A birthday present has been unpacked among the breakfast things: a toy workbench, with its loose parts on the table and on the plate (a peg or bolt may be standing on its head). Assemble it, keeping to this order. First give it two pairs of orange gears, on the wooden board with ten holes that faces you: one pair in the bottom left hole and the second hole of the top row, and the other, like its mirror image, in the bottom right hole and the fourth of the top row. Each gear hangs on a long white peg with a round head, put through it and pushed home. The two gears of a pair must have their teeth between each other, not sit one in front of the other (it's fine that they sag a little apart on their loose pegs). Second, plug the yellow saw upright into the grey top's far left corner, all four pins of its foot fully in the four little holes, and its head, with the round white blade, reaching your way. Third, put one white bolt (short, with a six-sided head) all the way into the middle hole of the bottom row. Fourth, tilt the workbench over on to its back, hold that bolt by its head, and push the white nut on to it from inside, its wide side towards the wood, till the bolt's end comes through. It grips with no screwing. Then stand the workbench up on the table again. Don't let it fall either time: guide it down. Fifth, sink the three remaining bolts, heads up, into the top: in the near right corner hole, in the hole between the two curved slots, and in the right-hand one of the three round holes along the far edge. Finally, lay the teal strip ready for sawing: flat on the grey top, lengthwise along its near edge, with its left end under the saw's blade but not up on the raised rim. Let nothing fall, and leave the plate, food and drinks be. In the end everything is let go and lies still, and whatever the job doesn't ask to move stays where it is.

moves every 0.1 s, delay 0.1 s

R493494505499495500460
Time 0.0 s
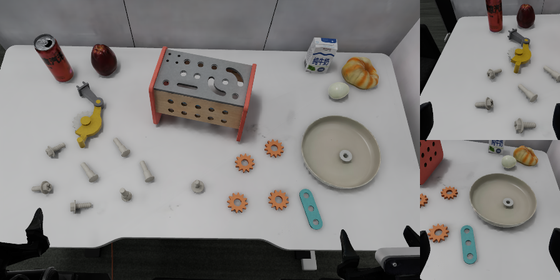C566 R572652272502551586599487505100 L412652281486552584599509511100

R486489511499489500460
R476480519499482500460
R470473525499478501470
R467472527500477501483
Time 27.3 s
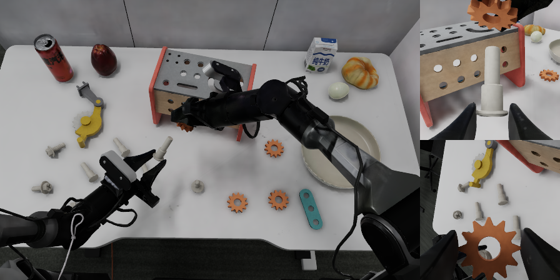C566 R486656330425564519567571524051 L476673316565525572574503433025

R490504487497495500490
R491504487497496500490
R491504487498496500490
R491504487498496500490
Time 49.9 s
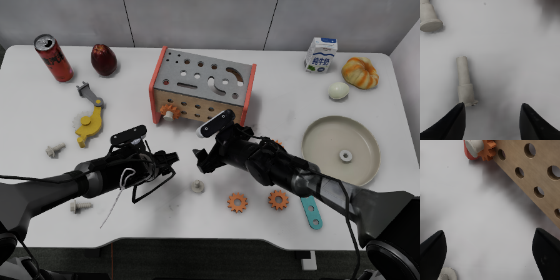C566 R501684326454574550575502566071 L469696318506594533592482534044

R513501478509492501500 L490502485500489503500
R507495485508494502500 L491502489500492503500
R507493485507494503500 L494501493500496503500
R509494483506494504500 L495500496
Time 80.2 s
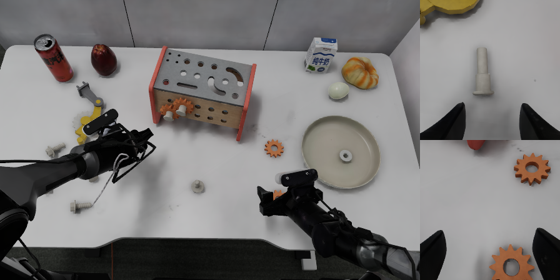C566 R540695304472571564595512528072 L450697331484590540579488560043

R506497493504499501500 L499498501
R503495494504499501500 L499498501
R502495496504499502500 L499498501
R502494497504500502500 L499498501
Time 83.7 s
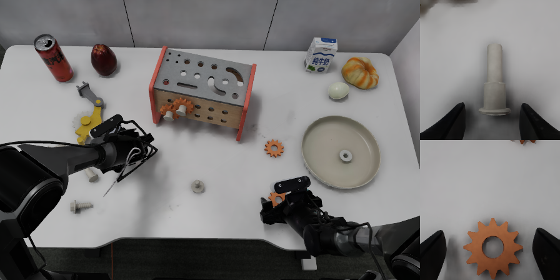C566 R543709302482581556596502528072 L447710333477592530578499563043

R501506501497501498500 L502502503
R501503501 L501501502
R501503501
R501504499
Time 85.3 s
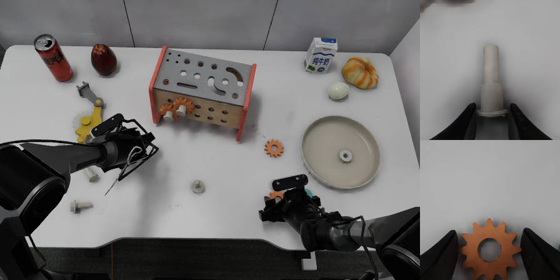C566 R543710303484582554596501527051 L448711334477592530578499563024

hold
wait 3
R501484495505500504490 L502485498503502498490
R502468492510499508490 L505470496507504495490
R492462499508501512490 L508469496507509494490
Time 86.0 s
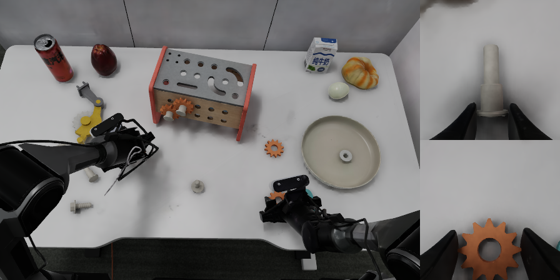C566 R544706302481580558596503528051 L448707334479592533578496563024

R481464509504503514490 L510478495506513493490
R475469513500503514490 L512488496504515494490
R469472518496504514490 L513494496504516494490
R466476521492504513490 L512497498503517495490
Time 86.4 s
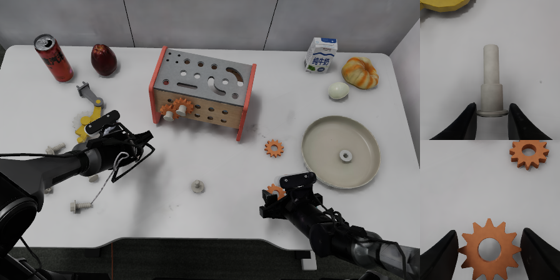C566 R537697305472575560596516525051 L451701333489591540585487552024

R465479522490504512490 L511499498503517496490
R466482522488504512490 L510500499503518496490
R465484521486503512490 L511500498504518496490
R469486518487502511490 L511499498504517496490
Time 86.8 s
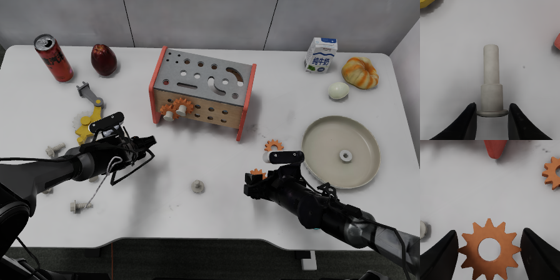C566 R526690313464577553593532517051 L454702332501591542592482536024

R468486517487500511490 L512498497505517496490
R466486518486500512490 L512497497505519496490
R470487516487499511490 L511497496505517497490
R468486515487498512490 L512496496506518497490
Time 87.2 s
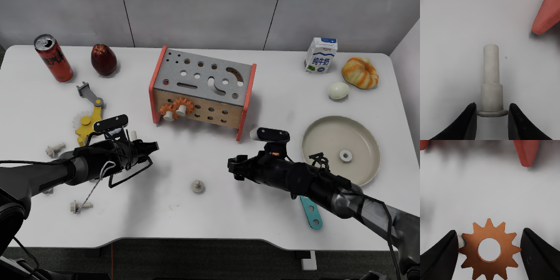C566 R516686319454578542588546511051 L458702332512589545596478518024

R466485515487497513490 L513495495506517495490
R470486513489497511490 L512495495505515496490
R469484514489496512490 L513494494506517496490
R466483514488495513490 L514493493507518496490
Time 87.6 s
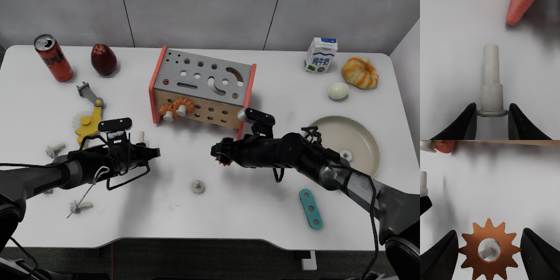C566 R506682324443576531581558506051 L461701331523586546596473502024

R471485512490495512490 L512494493507516496490
R469483510489494513490 L513492492508517495490
R467481510489493515490 L514490491509518495490
R473483508491494513490 L512491492508514495490
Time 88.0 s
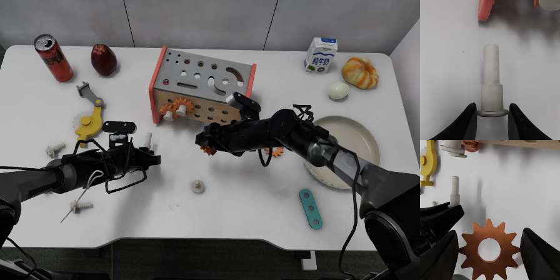C566 R496678328432571518572569502051 L465700329535581547594470482024

R472482506492493513490 L513489491509515495490
R470481505492492513490 L514488490511517494490
R471489497493491510490 L516485488513519493490
R474498488494491506490 L517483486514520493490
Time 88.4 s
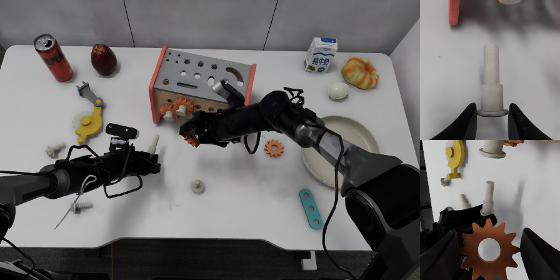C566 R487674331422562507562578499051 L468697326547575547588468464024

R483501489496494503490 L517480485515520493490
R489498492499495502490 L516479484516520493490
R494495496500497502490 L512484487512514495490
R496493498 L511485488511512495490
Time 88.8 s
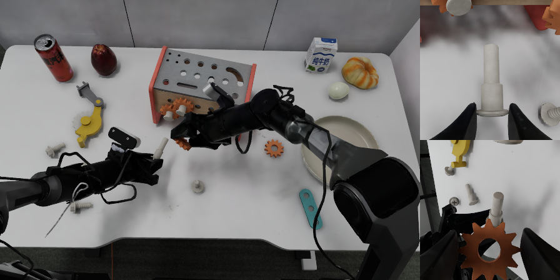C566 R484676328421562501562579499051 L472692322561564547576469443024

R496494499 L509485489510510495490
R496494499 L508485489510510495490
R497495499 L508486489509509495490
R498497499 L507488490508508496490
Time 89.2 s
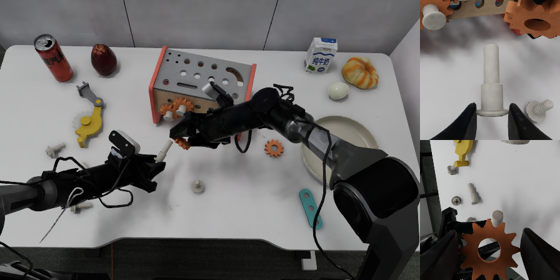C566 R483674328420561501561580500051 L474689319567558546570472434024

R499499499 L506488490507507496490
L506488490507506496490
L506489490507506496490
L505490491507506497490
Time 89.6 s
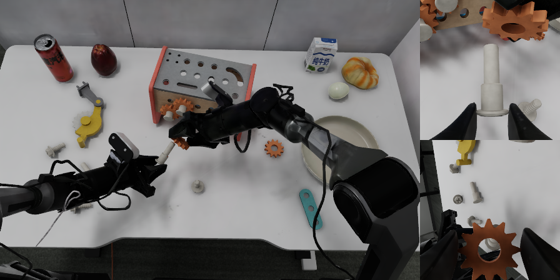C566 R483674328420560500560580500051 L476687317571553546565474428024

L503492494505504497490
L503493495503502498490
L503495495
L502496495
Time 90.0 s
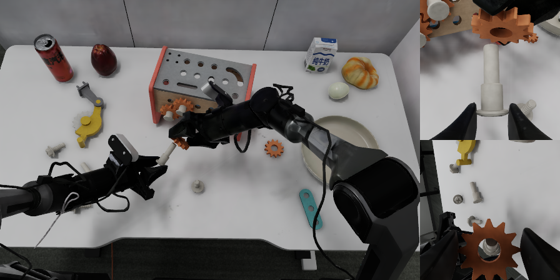C566 R483674328420560500560580500051 L476686317573551546563476426024

L502496496
L502496496
L502497497
L502498497
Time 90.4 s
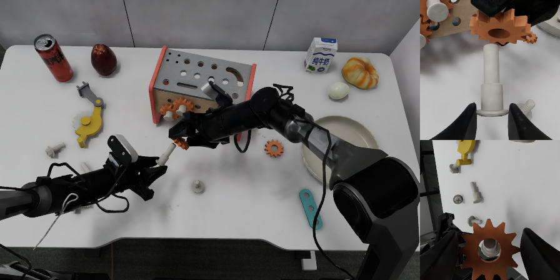C566 R483674328420560500560580500051 L476685316573550546563476426024

L501498498
hold
hold
hold
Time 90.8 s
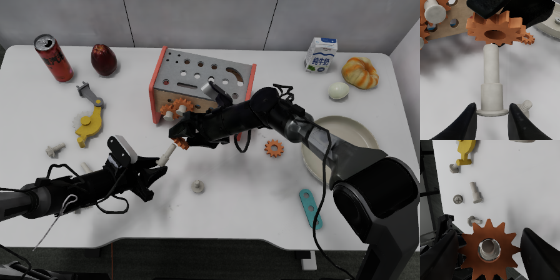C566 R483674328420560500560580500051 L476685316574549546562476426024

hold
R499500500
R498500500
R496500500
R496501501
R495502500500499500490
R495503498
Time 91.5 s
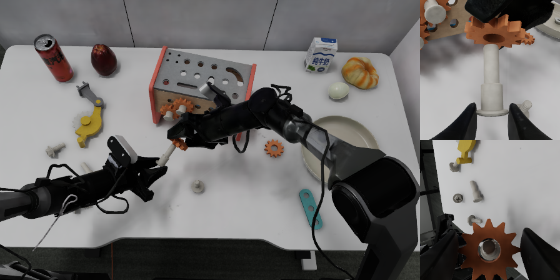C566 R482675328420560500560580501051 L476685316574549546562476426024

R496502498
R496502497500499500490
R496504496499499499490
R496504497
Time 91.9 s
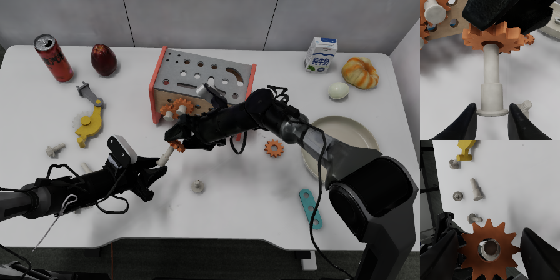C566 R481675326420560498560580501051 L476685316574550546562476426024

R496504496499499499490
R495504496
R496503497500499499490
R496503497
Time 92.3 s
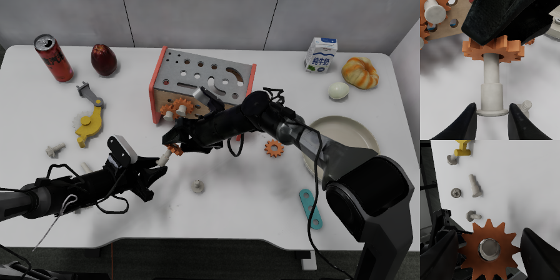C566 R479677325421561496561580502051 L476685316574549546562476426024

R496504497500499499490
R497504498
R498503499
hold
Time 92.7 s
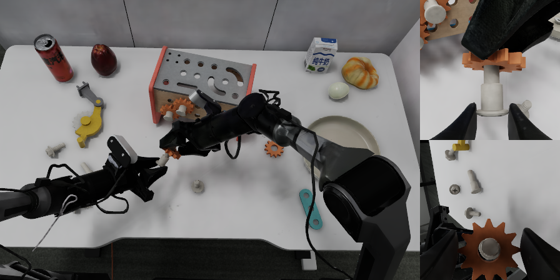C566 R478678323421561494561579502051 L476685316574549546562476426024

R500501502
R500501502
R500501502
R500501502
R500500502
R500500502
hold
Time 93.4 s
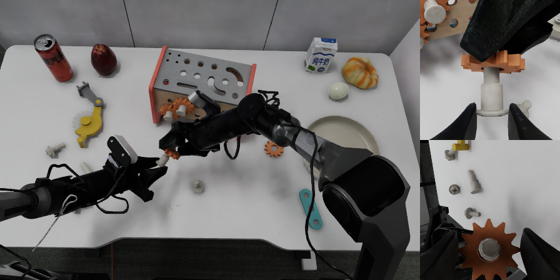C566 R478678323421561495561579502051 L476685316574549546562476426024

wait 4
R500502499
R499502498499499500490
R497504496
R496505494499498500490
R495504493
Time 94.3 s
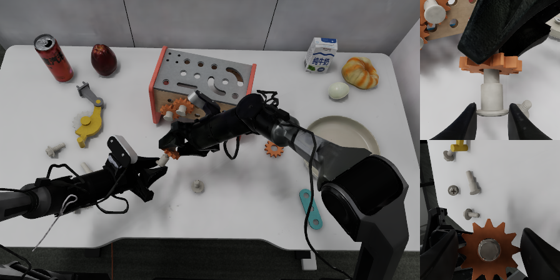C566 R477679323421562494562579502051 L476685316574549546562476426024

R495503493499497500490
R495503493
R496503494
R495503493499498500490
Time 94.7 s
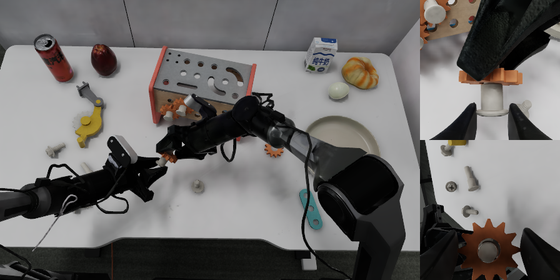C566 R476680321422562492562579503051 L476685316574550546562476426024

R495504493499497500490
R495504493
R497502495
R499501497
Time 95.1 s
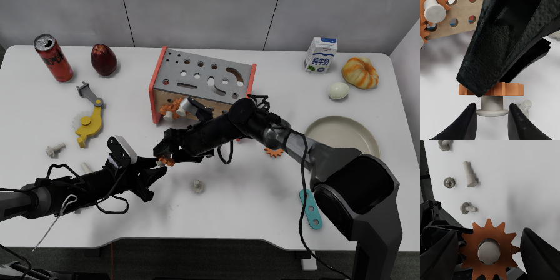C566 R474681320422562491562578503051 L476685316574550546562476426024

hold
hold
R500499499500499500520
R500499499500499500520
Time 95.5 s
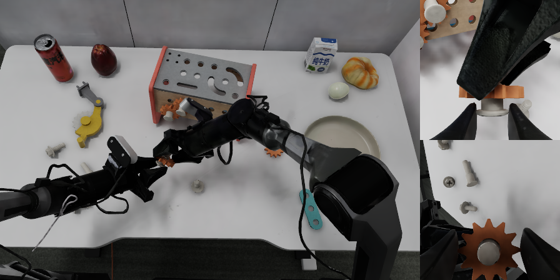C566 R474681320422562490562578503053 L476685316574550546562476426024

R499499499500499500517
R500500498
hold
hold
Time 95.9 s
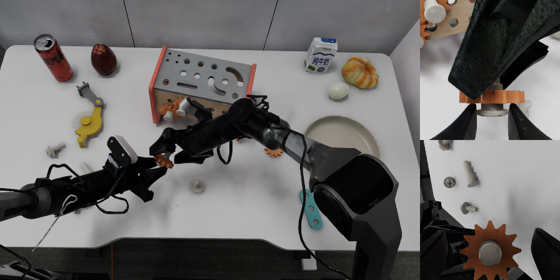C566 R474681320422562490562578504070 L476685316574550546562476426024

hold
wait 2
R509492508501503501500
R519484518502507502500
R518484517502506502500
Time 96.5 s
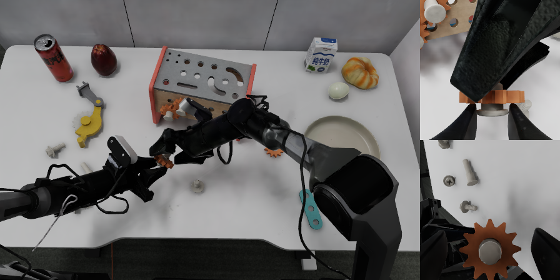C566 R475680320422562491562578503070 L476685316574550546562476426024

R522479522504507503500
R524476523506507503500
R524476523507507502500
R526474525511507502500 L510502506498499503490
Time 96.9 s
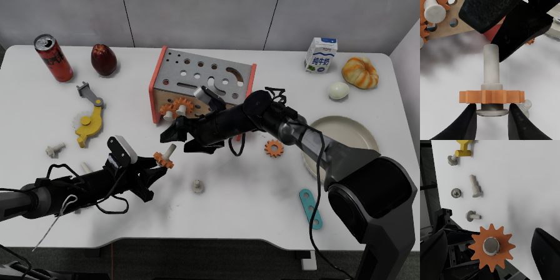C566 R482673327420560500560580503070 L476685316574550546562476426024

R527473527514506501500 L520504512497498507490
R527474528516506501500 L523506517496496509490
R529477532517506500500 L518509521493491511490
R532480534517507499500 L514511521491488511490
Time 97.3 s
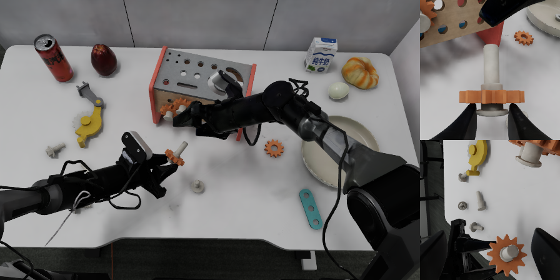C566 R489665333419558511559580513070 L484685319570555545564479426024

R533482535517507498500 L512511521490487511490
R535486537516507498460 L509511519489486510490
R536489537516507497460 L507511517489486509490
R538491539516507497460 L506510516488485509490
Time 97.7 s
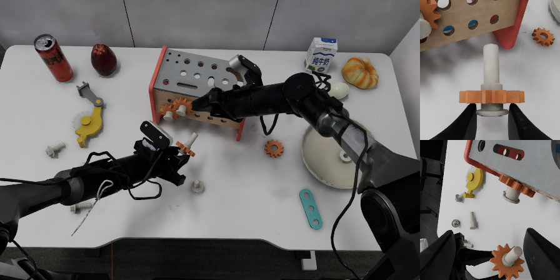C566 R499662342422558523562576521036 L489687325558566548575481436024

R528491529512505498464 L503509511491489507490
R528494529511505497477 L504508509490489506490
R530498531511505496495 L506508508489489506490
R534502535512506495500 L508508508487488506490
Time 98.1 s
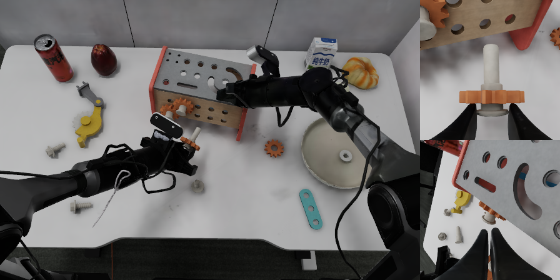C566 R508661350424557532565571528000 L492688328548574548583481447024

R531513533509506495500 L515507505483486506490
R526521528506505495500 L522507501480486506490
R517521519502504497500 L527506495480488505490
R510516513500503498500 L524505491483491503490
